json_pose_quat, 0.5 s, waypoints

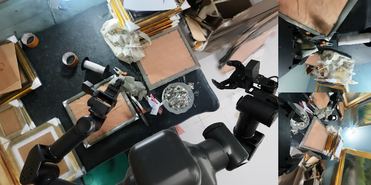R 256 -431 239, 74 31 -60, 39 -92 1, 107. L 416 15 123, 38 -57 -73, 42 -60 68, 60. Camera 225 -3 967, 13 -7 -99, -43 -90 0
{"right": {"position": [0.256, -0.431, 0.239], "rotation": [0.085, -0.875, -0.183, -0.441], "gripper": 0.107}, "left": {"position": [0.416, 0.015, 0.123], "rotation": [0.351, 0.889, 0.275, 0.103], "gripper": 0.060}}

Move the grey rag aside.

{"left": {"position": [0.406, 0.058, 0.211], "rotation": [0.343, 0.892, 0.276, 0.103], "gripper": 0.057}}
